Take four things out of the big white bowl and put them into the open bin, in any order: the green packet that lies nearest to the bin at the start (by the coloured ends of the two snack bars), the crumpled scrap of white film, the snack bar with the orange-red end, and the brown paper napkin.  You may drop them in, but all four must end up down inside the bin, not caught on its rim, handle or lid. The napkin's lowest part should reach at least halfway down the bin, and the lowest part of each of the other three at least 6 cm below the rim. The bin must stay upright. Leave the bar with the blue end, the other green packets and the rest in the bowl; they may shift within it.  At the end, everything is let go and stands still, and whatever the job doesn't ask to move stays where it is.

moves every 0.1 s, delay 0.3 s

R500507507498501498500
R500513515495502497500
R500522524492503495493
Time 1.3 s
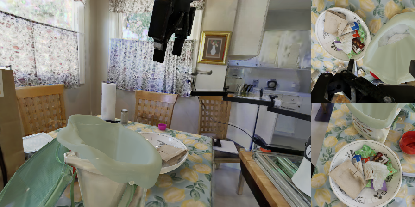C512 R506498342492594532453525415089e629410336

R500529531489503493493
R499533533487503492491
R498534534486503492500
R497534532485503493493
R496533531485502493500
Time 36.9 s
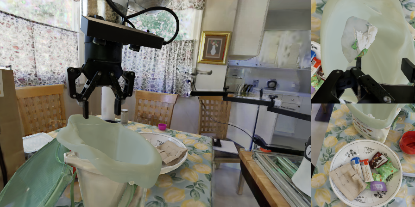C512 R473531336500600500420500440068e583419351

R500498501
R500498501
R500498501
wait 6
R506500509500502499500
R511500518500503499500
R518500530500505499500
R524500536500506499500
R527499539499507499500
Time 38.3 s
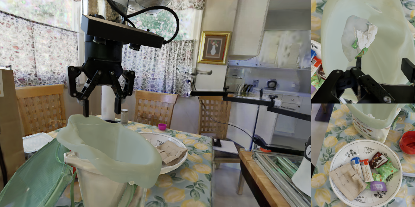C512 R473530338500600500419500441068e584419351

R528498538498507499500
R528498536497506500494
R527498535497506500494
R527499534497506500495
R526499533497506501500
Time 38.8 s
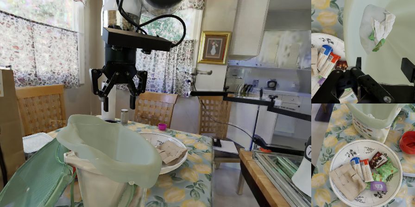C512 R480530353502600503414503449067e589417352

R525499533497506501500
R525499533497506501500
R525499534497506501500
R524500534497506501500
R523502534497506501495
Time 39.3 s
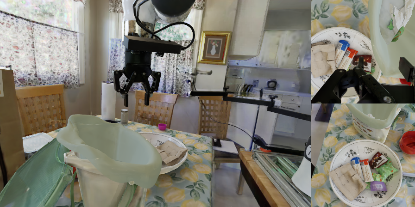C512 R489530369504600503410505457062e595414353

R522504534497506501495
R520508534497507501494
R518511534497507501500
R515517532497507500500
R512522532498508500500
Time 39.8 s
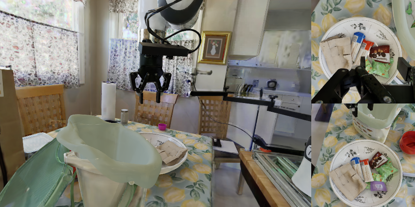C512 R498531385505600503406506467056e600413354

R507529530498508500500
R503536529498508500500
R498542526498508500500
R495546525499509500500
R491548521499509499500
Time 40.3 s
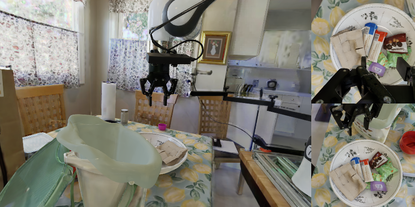C512 R505536399506600502403506477054e599413358

R488549520500509499500
R484550518500509499500
R482550517500508499500
R481551516500508499500
R480552516500508499500
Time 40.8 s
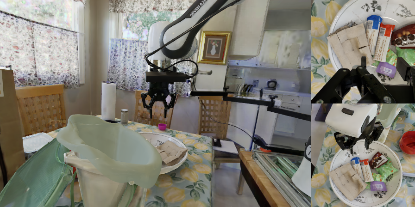C512 R506552407507600500401507488054e591418365

R481550515500508499500
R482546513500507499500
R483538511501506499500
R484532509501505499500
R485527507501504499500
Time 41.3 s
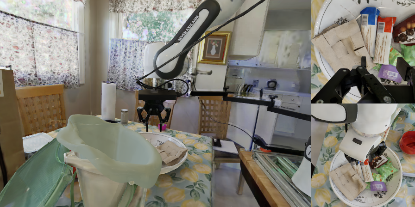C512 R503568412508600499400507497054e581426372

R487523506501503499500
R488520505
R490517504
R491516504501502500500
R491516504
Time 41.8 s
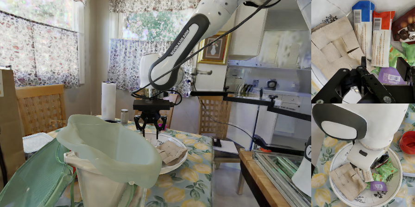C512 R501577415508600499400508502054e574432376

R491516503501502500500
R491517503501502499500
R492514502
R493512502
R493509502
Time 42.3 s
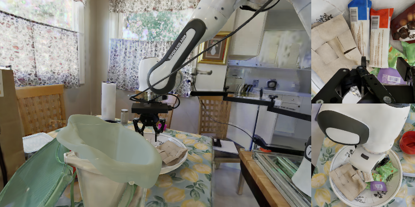C512 R500581416508600499400508504054e572435377

R494508501
R494507501
R495508501
R495507500
R497506500
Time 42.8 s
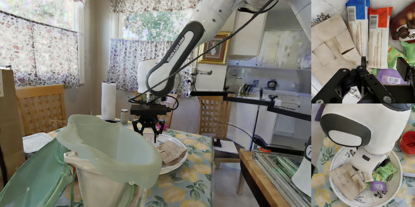C512 R499582416509600499400509505054e571436378

R498503501
hold
hold
R501498500
R501498499
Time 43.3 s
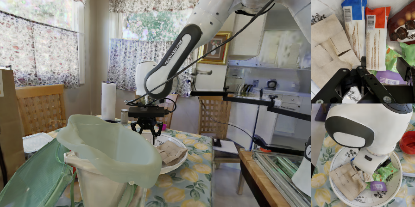C512 R498584416509600500401509505054e569438378

R502498499
R502498499
R502498499
R502498499
R502498499
R502499499
R502498499
R502498499
R502499499
R502499499
R502499499
R502499499
R502506499
R502514499
R502522499
R500529501
R498531502
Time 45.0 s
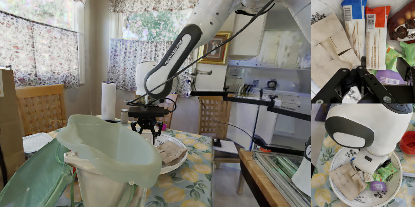C512 R498584416509600500401509505054e569438378

R496530504
R495527504
R493525505
R492524505
R491524506
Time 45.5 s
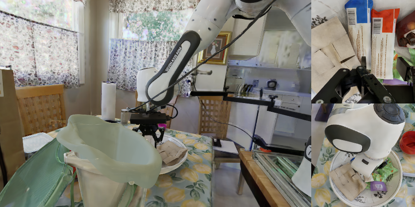C512 R501591415511599499401511505054e568441379

R491520506
R490516506
R490512506501501502460
R490510506501501502460
R491509506501501502460
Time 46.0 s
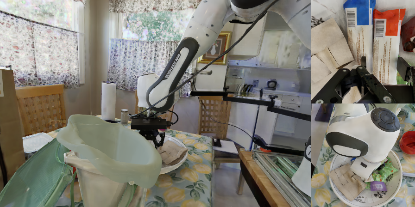C512 R501596415511599499401511505054e566444381

R492509505501501502460
R492509505501501502460
R494509503500501501460
R495508502500500501460
R497508502
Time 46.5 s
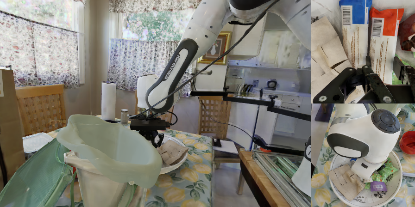C512 R500597415510600499401510505041e565445381

R497508501
R497508501
R497508501
R497501501
R497493501
R498483501
R499474501
R501460501
R504449501
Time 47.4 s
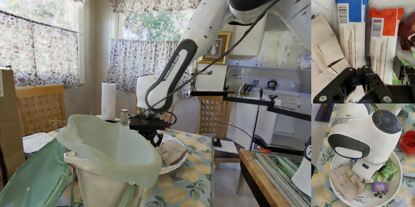C512 R499596416509600499401509505040e565445381

R508449499
R511452497
R513466494497500498490
R514479491497500498490
R513488490497500498490
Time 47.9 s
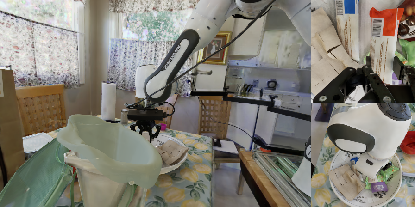C512 R496586419507600502400507506040e568440379

R512492490497499498490
R511492490497499498490
R510492491497499499490
R508491492497499499490
R506493494
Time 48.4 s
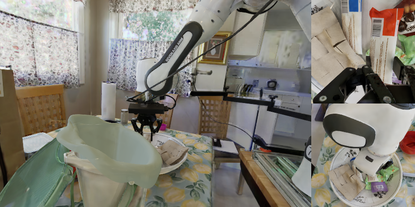C512 R497581419508600502400508506040e571437378

R503495497
R501498499
hold
R499502500
R498502500
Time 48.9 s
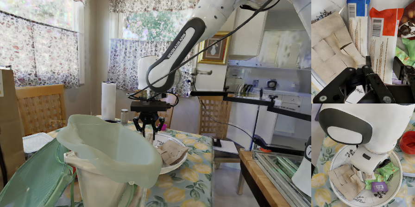C512 R500578417509600500401509505040e573435377

R498502500
R498502501
R498502501
R498502501
R498502501
R498502501
R498502501
R498502501
R498502501
R498501501
R498501502
R498500501
hold
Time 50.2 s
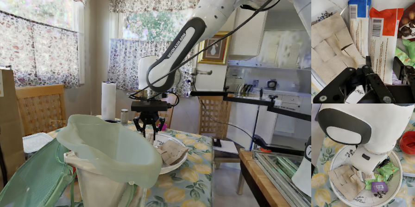C512 R500579417509600499401509505040e573434377

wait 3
R501493497
R502485494500499501490
R504470487500498501490
R507456481500497501490
R514440473500495501490
R519429468500494501490
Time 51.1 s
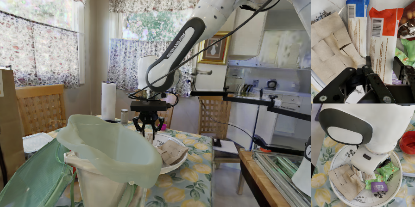C512 R499578417508600499400508505040e573434377

R523423465500493501490
R526422463500493501490
R524424460500493501490
R522427458500492501490
R515437456500492501490
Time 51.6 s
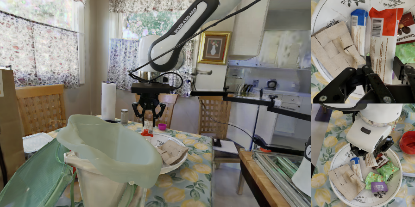C512 R498561411506600499400506500040e581425371

R509446455500493501490
R503460456501493501490
R498471458501494501490
R494480460500495500490
R490486462500496500490
